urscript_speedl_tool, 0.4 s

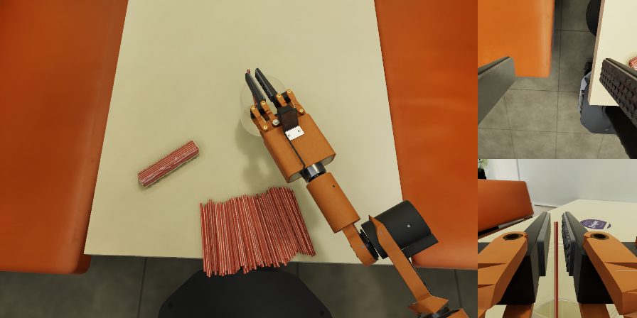R 13 513 335, -44 6 90, 90 0 44, 11. L -407 414 247, -3 100 0, 100 3 -3, 73. Camera 639, -3 94 34, 100 3 0

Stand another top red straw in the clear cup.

speedl(in_tool([0.030, -0.016, -0.105, -0.01, -0.31, -0.01]), a=5) # right
rq_move(215) # right
speedl(in_tool([0.000, 0.000, 0.000, 0.00, 0.00, 0.00]), a=5) # left
rq_move(0) # left
